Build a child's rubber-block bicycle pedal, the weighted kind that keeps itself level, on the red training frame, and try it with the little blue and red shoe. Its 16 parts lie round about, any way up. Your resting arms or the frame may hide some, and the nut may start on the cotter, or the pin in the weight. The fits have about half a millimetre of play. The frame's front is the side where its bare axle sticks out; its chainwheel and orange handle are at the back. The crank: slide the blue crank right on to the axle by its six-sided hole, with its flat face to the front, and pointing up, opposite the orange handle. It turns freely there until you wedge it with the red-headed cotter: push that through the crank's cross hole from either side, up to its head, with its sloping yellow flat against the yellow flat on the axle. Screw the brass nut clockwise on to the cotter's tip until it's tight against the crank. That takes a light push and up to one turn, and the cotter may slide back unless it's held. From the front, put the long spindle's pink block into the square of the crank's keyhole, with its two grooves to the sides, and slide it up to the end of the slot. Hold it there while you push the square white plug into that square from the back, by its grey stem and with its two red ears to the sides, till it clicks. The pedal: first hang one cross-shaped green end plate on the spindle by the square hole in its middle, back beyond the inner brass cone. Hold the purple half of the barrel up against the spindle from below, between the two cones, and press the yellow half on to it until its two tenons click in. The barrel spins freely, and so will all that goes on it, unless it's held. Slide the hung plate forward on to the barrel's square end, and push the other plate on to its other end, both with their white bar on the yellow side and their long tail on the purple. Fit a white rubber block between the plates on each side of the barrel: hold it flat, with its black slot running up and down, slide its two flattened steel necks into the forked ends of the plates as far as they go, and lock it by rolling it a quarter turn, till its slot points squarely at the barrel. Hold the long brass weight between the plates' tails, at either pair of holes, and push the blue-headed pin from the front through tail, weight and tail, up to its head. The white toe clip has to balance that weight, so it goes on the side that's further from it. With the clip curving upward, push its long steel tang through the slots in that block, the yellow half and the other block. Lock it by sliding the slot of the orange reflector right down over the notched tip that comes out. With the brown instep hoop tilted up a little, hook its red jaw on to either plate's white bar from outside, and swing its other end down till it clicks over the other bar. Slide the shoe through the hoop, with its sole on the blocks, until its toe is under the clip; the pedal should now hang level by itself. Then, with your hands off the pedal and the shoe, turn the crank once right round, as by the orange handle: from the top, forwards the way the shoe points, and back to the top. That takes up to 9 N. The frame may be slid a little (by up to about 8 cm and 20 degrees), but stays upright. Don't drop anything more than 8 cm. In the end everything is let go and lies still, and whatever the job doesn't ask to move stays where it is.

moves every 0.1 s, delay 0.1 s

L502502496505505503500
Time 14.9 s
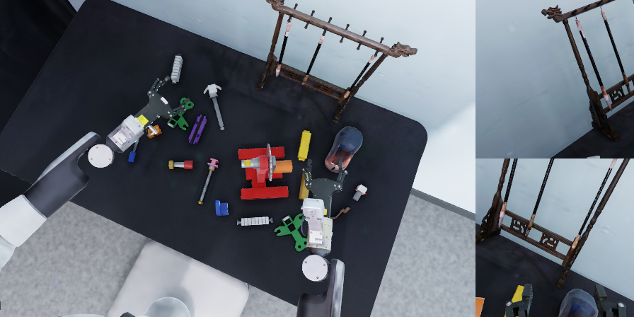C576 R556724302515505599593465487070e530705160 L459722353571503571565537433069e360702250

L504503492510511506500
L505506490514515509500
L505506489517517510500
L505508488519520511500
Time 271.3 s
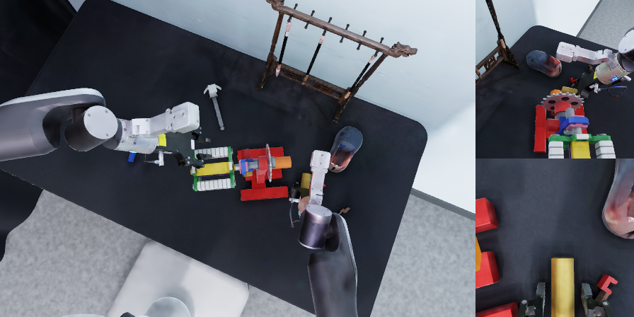C576 R549758291511587548598498480041e548683183 L482693302570571506509500400028e359641284

hold
R499500501500500500460
R499500501500500500460
R500500500500500500470
R500500500500500500477
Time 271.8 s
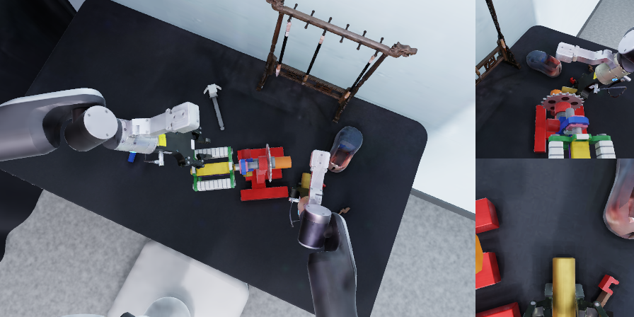C576 R549758291511587548598498480024e548683183 L482693302570571506509500400028e358641284

R500500500500500500477
R500500500500500500477
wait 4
R500494500 L487500503501496499510
R500489500 L473500505501491499510
R500482500 L464505506501488499507
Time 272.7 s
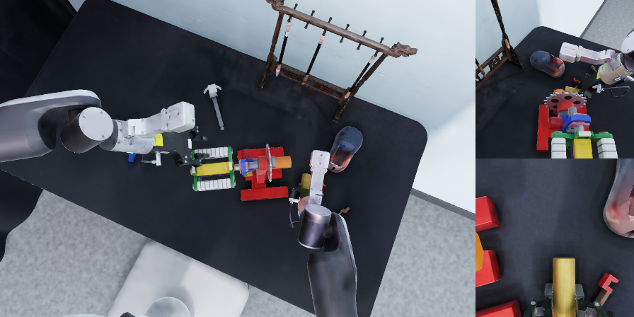C576 R548758291511587547598498480024e548682182 L479692303571570509513501401033e355642283

R500478500 L463508506501488499500
R500478500 L466509506500489499500
R500479499 L467513506500488499500
R500480498 L466517506501487499500
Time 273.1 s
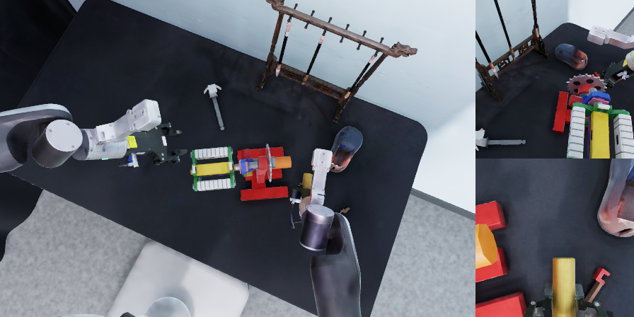C576 R548751290511587547598498480024e550681181 L465694307570568523529502404037e343643275

R500482497 L468518504501488499500
R500488499e506489499 L469520504500487499500
R500494501e505490501 L469523504500486499500
R502496502 L472523502500488500500
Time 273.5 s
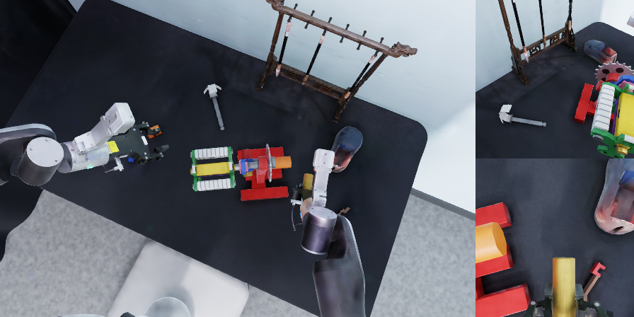C576 R548746289511587547598499480024e551678179 L453700310566565537547503412037e335645267

R500497502 L474526502501488500500
R500498501 L474528502501487499500
L476529499500489499500
L478529499500488499500
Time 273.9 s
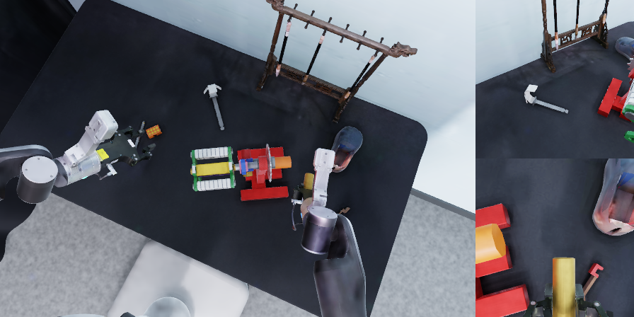C576 R548746289511587548598498480024e552677180 L443709313560563550562504422037e330646261

Re503493502 L478532499500487499500
Re503492502 L480532497500489499500
R502499501 L481533495500489499500
L481536496500487499500
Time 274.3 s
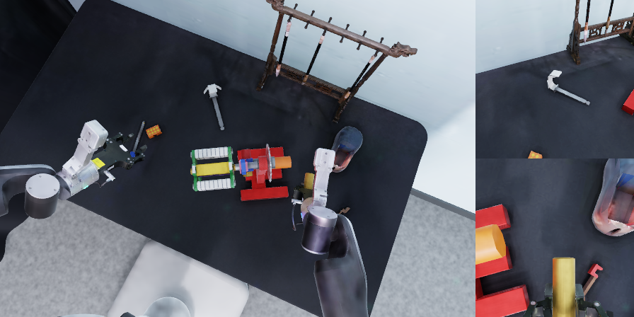C576 R548745289512587548598498480024e553676180 L434719314552559562575504434037e330647261

L483536494500488499500
L484536492500489499500
L483538491500488499500
L484538491500489499500e512524509
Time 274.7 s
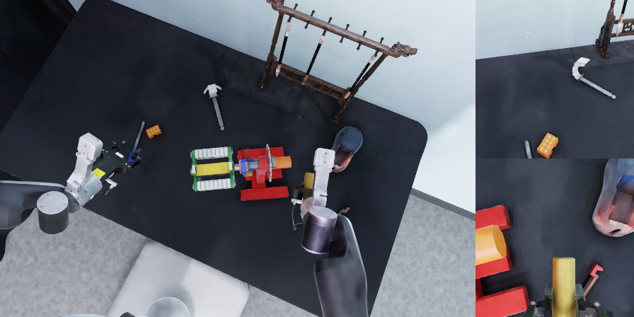C576 R548745289511587548598498480024e553676180 L427731314541556572586503449037e334652265

L486538489500489499500e513527507
L487536489499489499500
Re503494501 L491531488499492499500
Re503493501 L492524491500494499500
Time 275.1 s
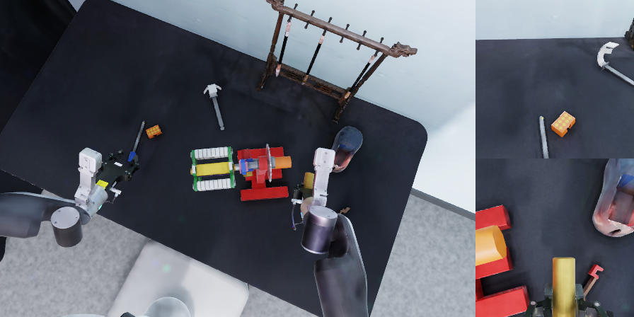C576 R548745289511587548598498480024e553675180 L422744311530554579593501464037e339661268

L495516493499496500500
L496513494499497501500
L496512495500497500500
L497513494500497500500
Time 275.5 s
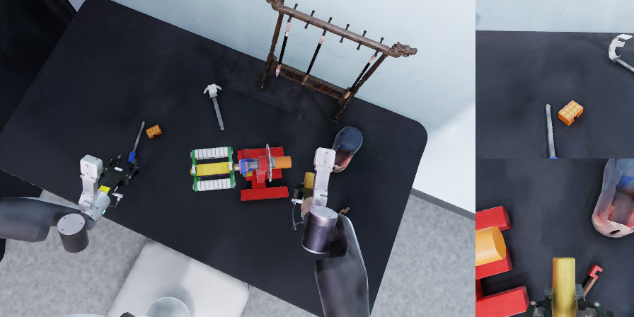C576 R548745289511587548598498480024e553674180 L420749310526553581595500469037e342666269

L497512494499497500500
L498510494
L497509495500498500500
L496510495500497500500e501511496
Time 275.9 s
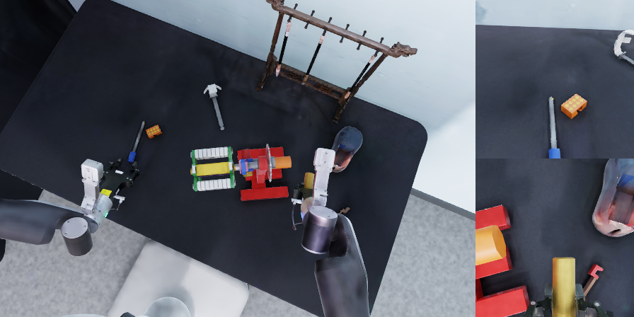C576 R548745289511587548598498480024e553674180 L419753309524553582596499473037e344669270

L497510495e501511495
L497507496
L499503497
L500502498
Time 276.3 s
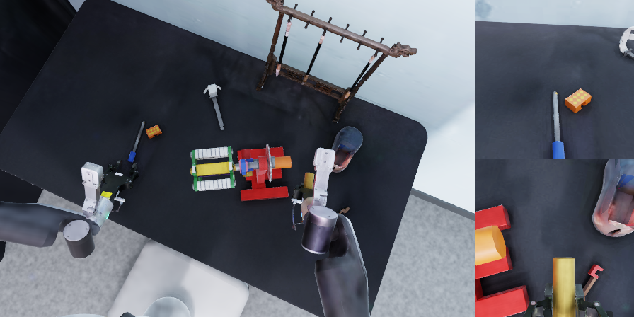C576 R548745289511587548598498480024e553674180 L418755308522553582597499475037e344671269

L500502498
L500502498
L500501498
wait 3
L502500507501499499500
L504499512
L504499511
L504500510
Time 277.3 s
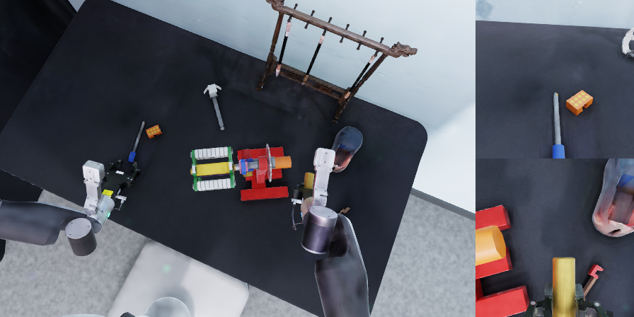C576 R548745289511587548598498480024e553674180 L418755310521552582597499476037e345672269

L503502509
L503502509
L503502509
L503502507
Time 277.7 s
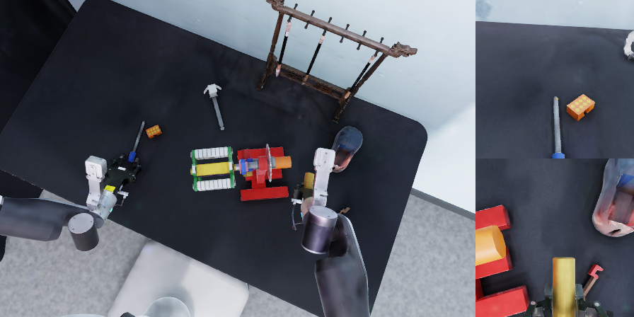C576 R548745289511587548598498480024e553674180 L419757312521552582597499476037e346672269

L502502506e499503497
L502502507e499504497
L500503504
L500502502
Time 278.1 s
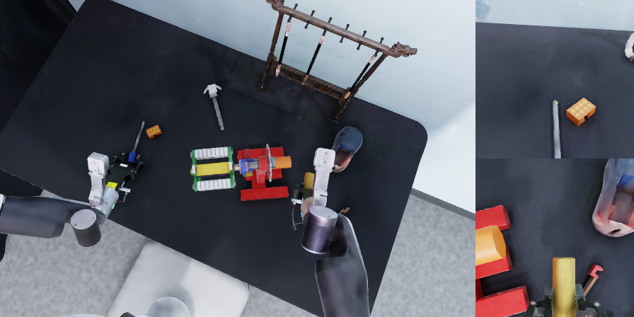C576 R548745289511587548598498480024e553674180 L420757315521552583597499476037e346673269

hold
hold
hold
L501500500500500499462
L501500500500500499462
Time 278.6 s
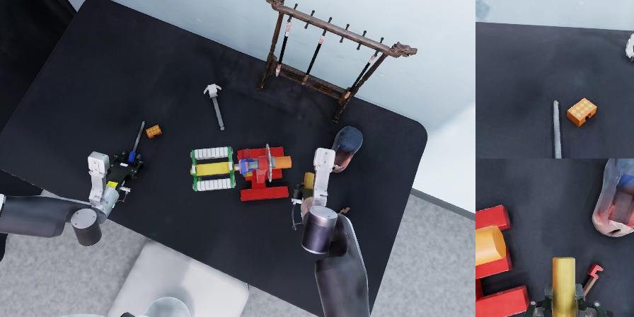C576 R548745289511587548598498480024e553674180 L420758315522552583597498476031e346673269

L500500500500500500474
L500500500500500500486
L500500500500500500486
L500500500500500500486
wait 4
R494499494504495495490 L500494500
R489497489507491491490 L500488500
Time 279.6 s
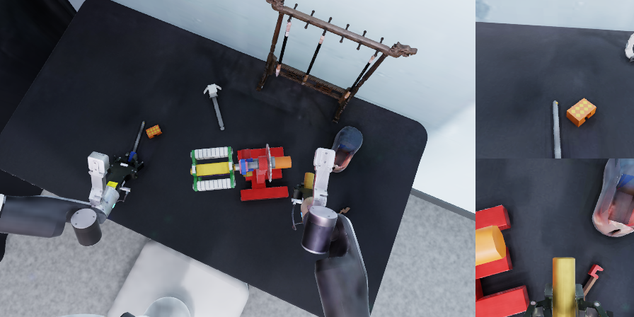C576 R548745289512586549598497481024e554674179 L420757315522552583597498476014e346673269

R481500482509487488490 L506480498499502499490
R479500482512485486490 L512476497499504497490
R474500480513482484490 L524478490498508495490
R473500480514481482490 L532483484496510494490
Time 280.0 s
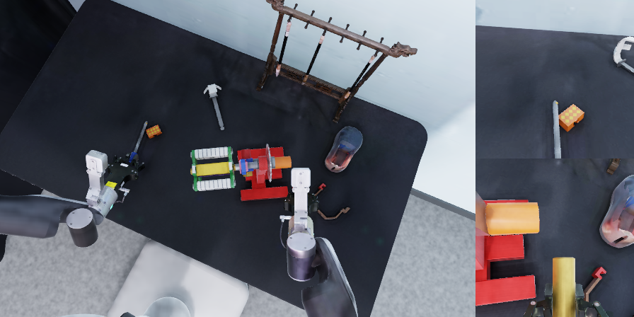C576 R542742285517573566598479498024e556672169 L424751313527553580596495471015e344670269

R470499483515480482490 L539489479494513493490
R469500485515481482490 L542493476494514492490
R469500488514481482490 L541496473494515492490
R469500491514481482490 L541498469494515492490
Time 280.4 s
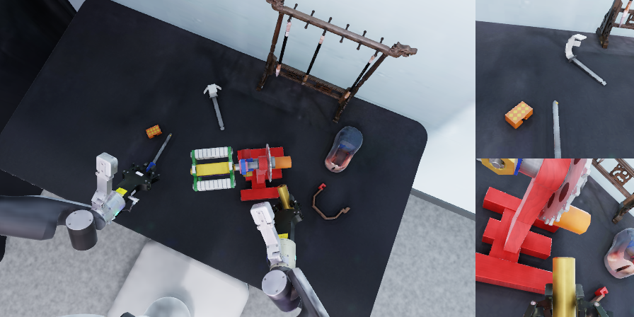C576 R531740280513551585586451516024e556671161 L439748303546556569588483455015e344669269

R469498496515481481490 L537501468494514493490e503509498
R470499498515481481490 L536502467494514493490e503510497
R468499502516481482490 L528504471494512494490
R468499505516481482490 L522505477495510495490
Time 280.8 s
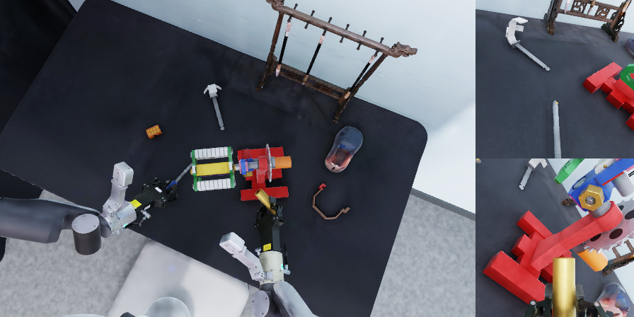C576 R518738280499528596562425523024e555673162 L454749290564556552574470440015e345672269

R467498509515481482490 L511503488498505497490
R467496512516482481490e492515517 L502502496
R467494516517481481490e491515521
R466496517516481482490
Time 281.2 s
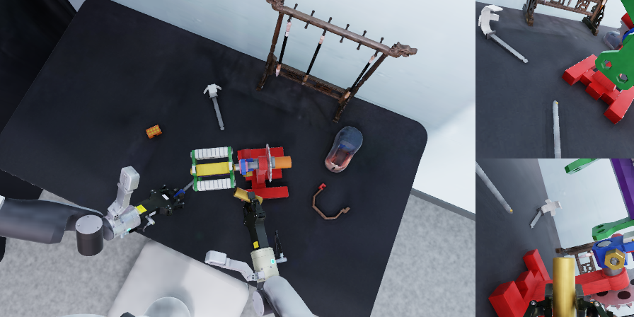C576 R505736283476509597532407517024e553678168 L458750286570555546569466436015e346673269

R467494521516482482490
R467491523516483483490
R472489520513486486490
R477488517511488489490
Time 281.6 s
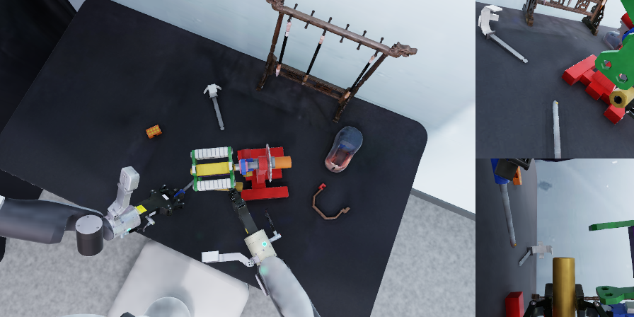C576 R492735291453499588505400501024e550681179 L458750286570555546569466436015e346673269

R484487513508492493490
R489486509505495496490
R494491504503498498490
R497496501
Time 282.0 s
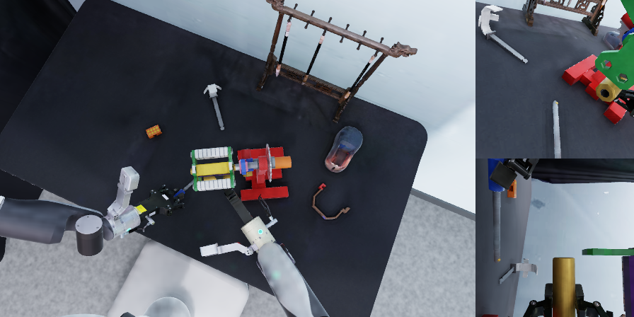C576 R486730295444496583495400492024e548681185 L458750286570555546569466436015e346673269

R497498500
R497498499
R497498499
R497499500
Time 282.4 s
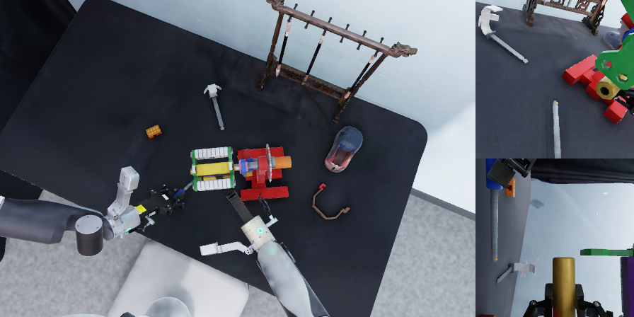C576 R486730295444496583495401491024e548681186 L458750286570555546569466436015e346673269

R498499500
hold
hold
hold
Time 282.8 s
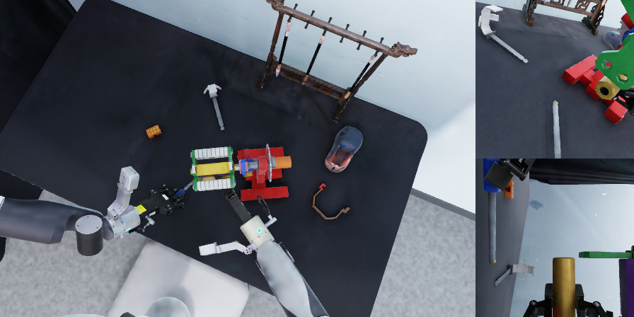C576 R485730295444495583495401491024e548681186 L458750286570555546569466436015e346673269

R500497499
R500495498500500501490
R500494498
R501494500
R501494501
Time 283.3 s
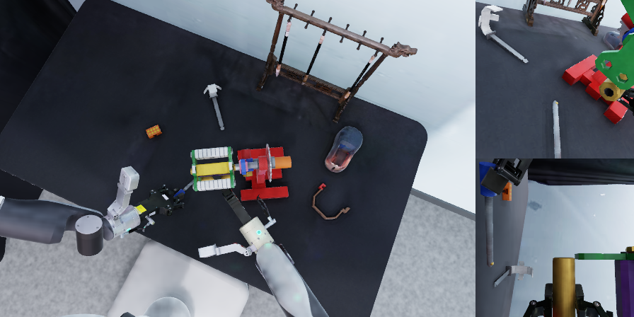C576 R485728294444495582496400491024e549680185 L458750286570555546569466436015e346673269

R501495502
R501495501
R501494501
R501494502
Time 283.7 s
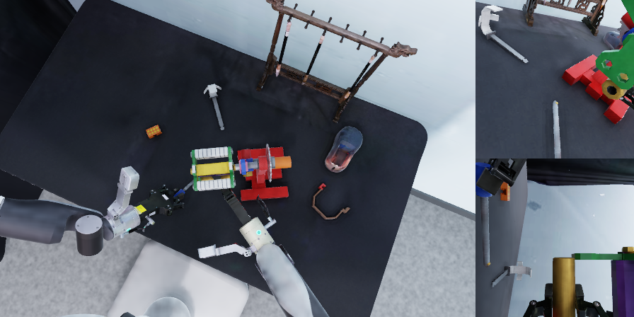C576 R485727294444495582496400491024e549679184 L458750286570555546569466436015e346673269

R501494502
R501494502
R501495502
R501496503
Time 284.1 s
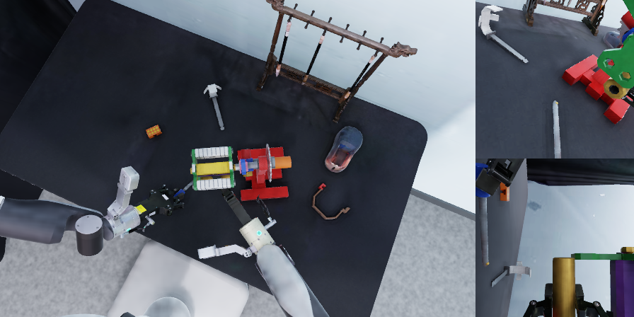C576 R485727294444495582496400491024e550679184 L458750286570555546569466436015e346673269

R501496503
R501496503
R501497502
R501498501
hold
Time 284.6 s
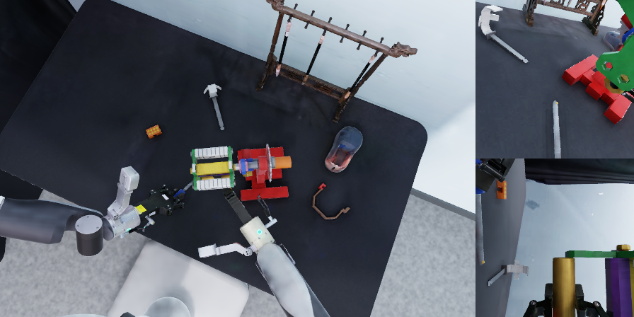C576 R485726294444495583496401491024e550679184 L458750286570555546569466436015e346673269

hold
hold
R499499499
R499496499498500500490
R500494498
